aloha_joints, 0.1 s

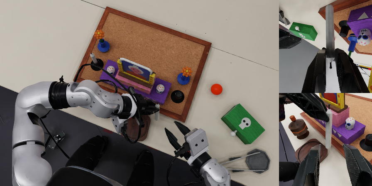R joints 4 -71 2 -30 65 18 30, 241 -108 126, 48 81 -34, 81 -56 -18, 31. L joints -68 45 -52 -17 57 -42 -41, 275 -40 133, 34 -64 -69, 60 71 -36, 11. Camera 147 -46 849, 21 8 -97, 37 -93 0
[-1.195, 0.784, -0.907, -0.288, 0.993, -0.730, -0.720, 0.14, 0.074, -1.237, 0.035, -0.531, 1.134, 0.314, 0.524, 0.38]

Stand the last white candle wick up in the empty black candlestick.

[-1.195, 0.784, -0.907, -0.289, 0.993, -0.729, -0.721, 0.09, -0.033, -1.163, 0.152, -0.529, 1.093, 0.342, 0.452, 0.38]
